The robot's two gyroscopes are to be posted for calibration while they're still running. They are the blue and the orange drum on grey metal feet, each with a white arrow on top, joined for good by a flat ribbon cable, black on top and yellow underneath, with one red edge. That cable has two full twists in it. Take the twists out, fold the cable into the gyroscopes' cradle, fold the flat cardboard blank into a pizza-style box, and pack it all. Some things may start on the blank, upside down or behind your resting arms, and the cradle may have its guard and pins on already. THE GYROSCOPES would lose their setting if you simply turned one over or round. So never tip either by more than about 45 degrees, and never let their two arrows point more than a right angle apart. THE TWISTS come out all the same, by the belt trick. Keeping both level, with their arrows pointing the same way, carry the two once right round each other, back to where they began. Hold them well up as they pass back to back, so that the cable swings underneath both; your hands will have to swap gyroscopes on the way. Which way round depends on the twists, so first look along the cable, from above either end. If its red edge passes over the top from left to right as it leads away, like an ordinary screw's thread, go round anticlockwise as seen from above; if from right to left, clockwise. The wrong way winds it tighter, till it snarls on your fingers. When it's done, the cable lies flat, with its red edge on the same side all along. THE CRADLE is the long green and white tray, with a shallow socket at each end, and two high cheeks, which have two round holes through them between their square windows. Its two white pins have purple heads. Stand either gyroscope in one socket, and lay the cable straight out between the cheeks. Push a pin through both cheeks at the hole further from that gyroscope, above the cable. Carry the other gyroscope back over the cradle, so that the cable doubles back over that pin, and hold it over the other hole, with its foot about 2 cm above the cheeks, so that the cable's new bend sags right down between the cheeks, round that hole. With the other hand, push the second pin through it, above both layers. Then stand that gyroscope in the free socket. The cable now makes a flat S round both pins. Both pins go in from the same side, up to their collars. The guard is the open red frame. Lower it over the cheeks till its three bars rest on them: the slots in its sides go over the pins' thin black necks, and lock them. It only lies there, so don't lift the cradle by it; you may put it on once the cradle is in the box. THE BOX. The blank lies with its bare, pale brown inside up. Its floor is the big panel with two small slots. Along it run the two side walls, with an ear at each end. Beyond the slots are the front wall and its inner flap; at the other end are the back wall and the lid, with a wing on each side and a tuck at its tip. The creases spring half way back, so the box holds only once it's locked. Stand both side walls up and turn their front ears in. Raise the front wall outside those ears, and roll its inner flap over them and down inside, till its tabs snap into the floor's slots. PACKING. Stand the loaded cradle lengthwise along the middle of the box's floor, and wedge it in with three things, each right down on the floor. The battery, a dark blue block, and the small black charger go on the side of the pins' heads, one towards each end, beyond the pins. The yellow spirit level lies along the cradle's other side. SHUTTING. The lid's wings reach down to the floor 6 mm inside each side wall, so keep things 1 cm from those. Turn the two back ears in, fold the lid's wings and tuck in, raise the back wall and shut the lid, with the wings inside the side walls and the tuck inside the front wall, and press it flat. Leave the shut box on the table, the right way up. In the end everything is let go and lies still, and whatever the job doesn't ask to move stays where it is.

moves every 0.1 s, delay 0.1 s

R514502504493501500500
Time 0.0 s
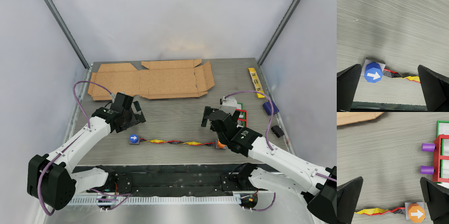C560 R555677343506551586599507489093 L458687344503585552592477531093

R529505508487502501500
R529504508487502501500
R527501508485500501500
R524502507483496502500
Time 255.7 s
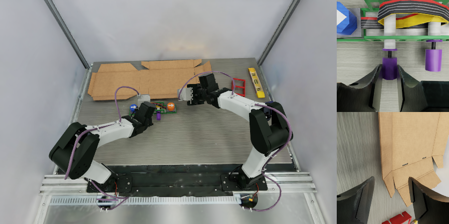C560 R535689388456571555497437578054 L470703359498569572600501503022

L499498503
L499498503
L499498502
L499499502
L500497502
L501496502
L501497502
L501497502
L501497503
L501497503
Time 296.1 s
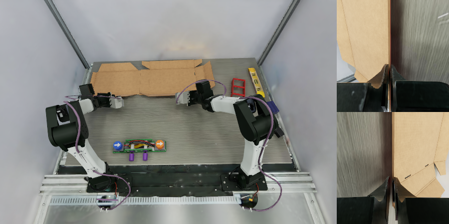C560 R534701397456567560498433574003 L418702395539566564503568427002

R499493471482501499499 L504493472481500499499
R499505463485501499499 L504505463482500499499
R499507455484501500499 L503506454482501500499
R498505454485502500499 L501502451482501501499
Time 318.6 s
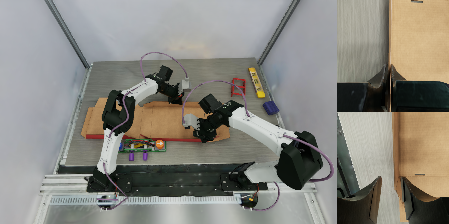C560 R541690324459591499511506599030 L521699379579562495498496400002

R509488507506530503493 L498502498503499505499
R509490510507532504500 L498502498503499505499
R507489514509532505495 L498502498503499505499
R506488516510533506500 L498502498503499505499
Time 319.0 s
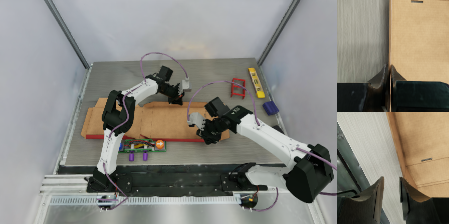C560 R546689321462592509536505593022 L521699379579562495498496400002

R505487517511533506495 L498502498503499505499
R505487517511534506500 L498502498503499505499
R505487517511534506495 L498502498503499505499
R504487517512533506500 L498502498503499505499
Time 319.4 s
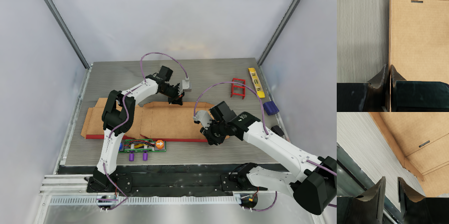C560 R550689320467592522561503579017 L521699379579562495498496400002

R504487517512533506495 L498502498503499505499
R505486517512533506500 L498502498503499505499
R506486518512534506500 L498502498503499505499
R506486517512534506500 L498502498503499505499
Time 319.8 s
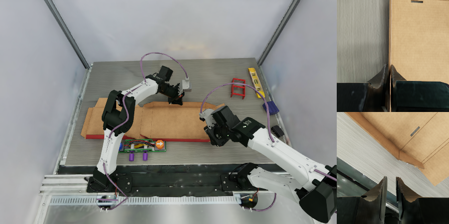C560 R553688320475591534580500560012 L521699379579562495498496400002

R507487516512534506500 L498502498503499505499
R508487515512534505500 L498502498503499505499
R510488514512535505495 L498502498503499505499
R511488513511535505495 L498502498503499505499
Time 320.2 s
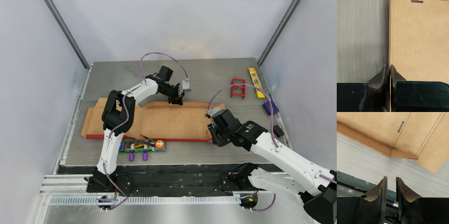C560 R555687320485588544593498536010 L521699379579562495498496400002

R511491512511533505500 L498502498503499505499
R511493512511532504500 L498502498503499505499
R509501512511527504496 L498502498503499505499
R507507512510522504500 L498502498503499505499
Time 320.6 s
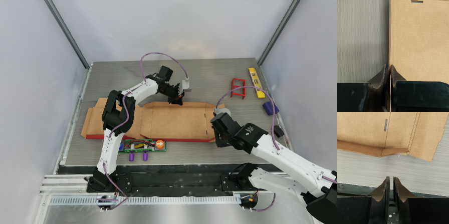C560 R558688319497587549599497511000 L521699379579562495498496400002

R504516513510516504500 L498502498503499505499
R499520517511511505500 L498502498503499505499
R494522520512507506500 L498502498503499505499
R491522522512506506500 L498502498503499505499
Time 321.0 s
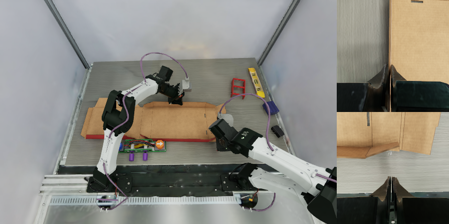C560 R562698316504588547600494502000 L521699379579562495498496400002

R489510524512505506500 L498502498503499505499
R488499524512505506500 L498502498503499505499
R488489535513504507500 L498502498503499505499
R490488543512504506500 L498502498503499505499
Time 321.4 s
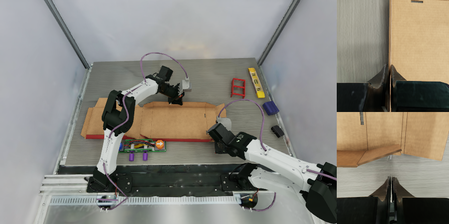C560 R561704317503588548600496501000 L521699379579562495498496400002

R490488550511503505500 L498502498503499505499
R487487553510502505500 L498502498503499505499
R478482556512499506500 L498502498503499505499
R472479558513498507500 L498502498503499505499
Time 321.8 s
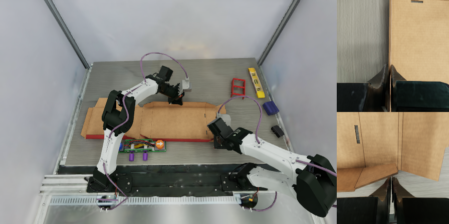C560 R562706325507588547600494497000 L521699379579562495498496400002

R476456548512499507500 L498502498503499505499
R481432538512500507500 L498502498503499505499
R486435530512500507500 L498502498503499505499
R493436525509500505500 L498502498503499505499
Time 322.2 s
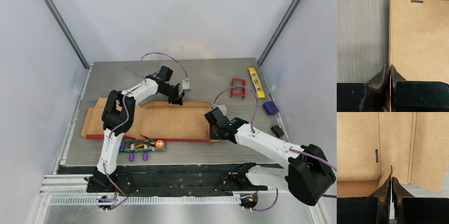C560 R555693335502585553600498498000 L521699379579562495497496400002

R501444520504501502500 L498502498503499505499
R503456525 L498502498503499505499
R502467530502501502500 L498502498503499505499
R503484526 L498502498503499505499
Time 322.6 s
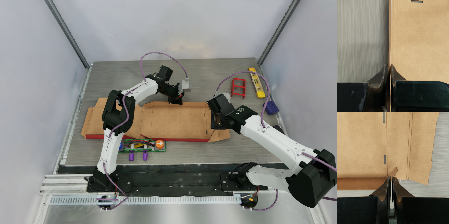C560 R556682340502585552600499497000 L521699379579562495497496400002

R502490524 L498502498503499505499
R498486525504499502500 L498502498503499505499
R496482527506499503500 L498502498503499505499
R496481528507499504500 L498502498503499505499
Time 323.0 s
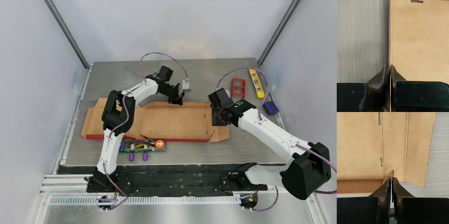C560 R557684342504588547600497497000 L521699379579562495497496400002

R497483527507500504500 L498502498503499505499
R498483526507500503500 L498502498503499505499
R497483525507500503500 L498502498503499505499
R497483523508500503500 L498502498503499505499
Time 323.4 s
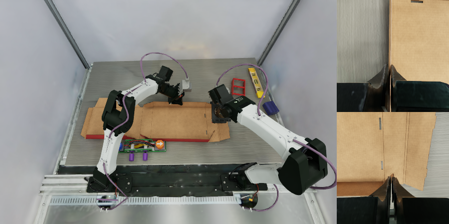C560 R557683344503589546600497498000 L521699379579562495497496400002

R497484520508500503500 L498502498503499505499
R498484519508500503500 L498502498503499505499
R498484519508501503500 L498502498503499505499
R498484519509501503500 L498502498503499505499
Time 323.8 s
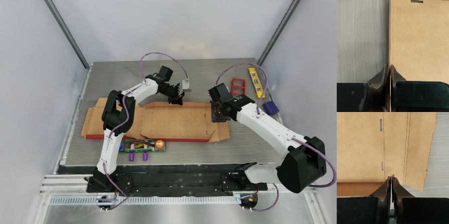C560 R557683345503589545600497498000 L521699379579562495497496400002

R498484519509501503500 L498502498503499505499
R497484519509501503500 L498502498503499505499
R497484519509501503500 L498502498503499505499
R498484519509501503500 L498502498503499505499
R497484519509501503500 L498502498503499505499
R497484519509501503500 L498502498503499505499
R498484519509501503500 L498502498503499505499
R498484519509501503500 L498502498503499505499
R497484519509501503500 L498502498503499505499
R497484519509501503500 L498502498503499505499
R497484519509501503500 L498502498503499505499
R497484519509501503500 L498502498503499505499
R497484519509501503500 L498502498503499505499
R498484518508501503500 L498502498503499505499
R498487516507501502500 L498502498503499505499
R499491510505501501500 L498502498503499505499
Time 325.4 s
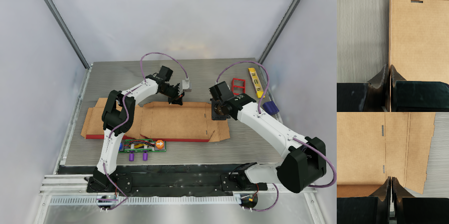C560 R557680348502587549600500498000 L521699379579562495497496400002

R499496505503500501500 L498502498503499505499
R500497504 L498502498503499505499
R500497504 L498502498502499505499
R500497504 L498502498502499505499
R500497504 L498502498503499505499
R501496518500500500500 L498502498503499505499
R503496532498500500500 L498502498503499505499
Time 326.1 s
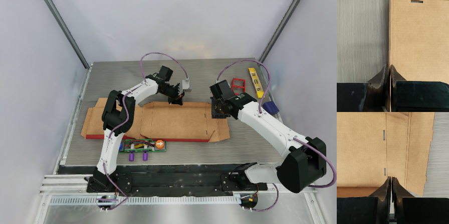C560 R557680349501586551600500498000 L521699379579562495497496400002

R503497539497500500500 L498502498503499505499
R503502540494499500500 L498502498502499505499
R501503537493498500500 L498502498502499505499
R500501534493497501500 L498502498503499505499
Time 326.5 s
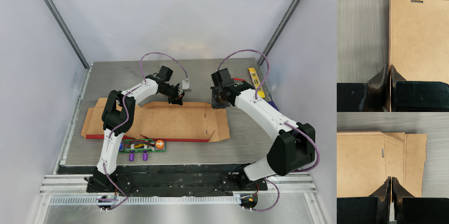C560 R558678364502587549600500495000 L521699379579562495497496400002

R502502533492497501500 L498502498503499505499
R503503531491497500500 L498502498503499505499
R503503529491498500500 L498502498502499505499
R502505530490498500500 L498502498502499505499
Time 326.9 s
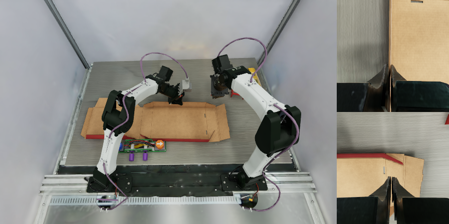C560 R559677381501589546600501496000 L521699379579562495497496400002

R503506528489498500500 L498502498503499505499
R503506524489498500500 L498502498503499505499
R503517513490498500500 L498502498502499505499
R502527500490498499500 L498502498502499505499
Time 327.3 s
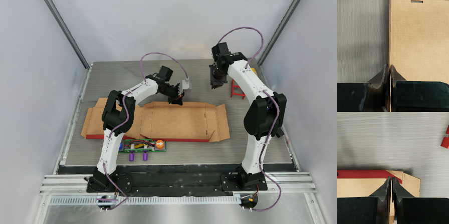C560 R560677392501590543600501496000 L521699379579562495497496400002

R500536492491498499500 L498502498502499505499
R499541491493499500500 L498502498503499505499
R499547490495499500500 L498502498502499505499
R498548493497499501500 L498502498502499505499
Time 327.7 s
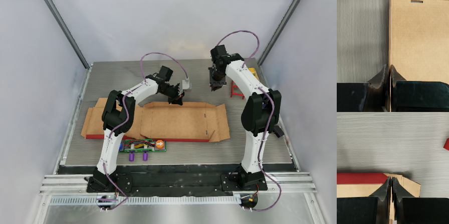C560 R561687390502593537600499497000 L521699379579562495497496400002

R498545496 L498502498502499505499
R497541500 L498502498502499505499
R497529501 L498502498502499505499
R497517502 L498502498502499505499
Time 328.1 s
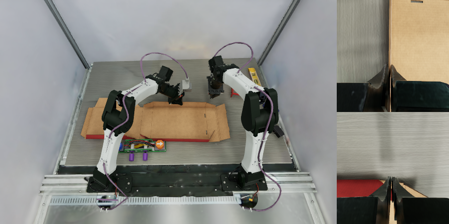C560 R561699388502593536600499497000 L521699379579562495497496400002

R496510491 L498502498502499505499
R497509477 L497502498502498504499
R498509464 L497502498501498504499
R496498462 L497502498501498504499
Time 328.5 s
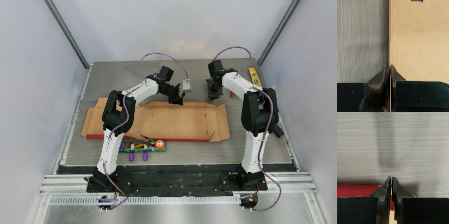C560 R562705384502594533600499497000 L522699379578562496497498400002

R492486468503500502500 L497502498500498504499
R487485471504500502500 L496501498500498503499
R482491468 L496501498499498503499
R480497465 L496501498499498503499
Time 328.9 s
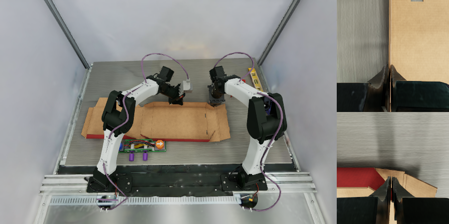C560 R561702376501593536600500499000 L522699379578563497497499400002

R486475473 L496502498499498503499
R492450483 L496502498499498503499
R499436490502504502514 L496501498499498503499
R503432491503505505506 L496501498499498503499
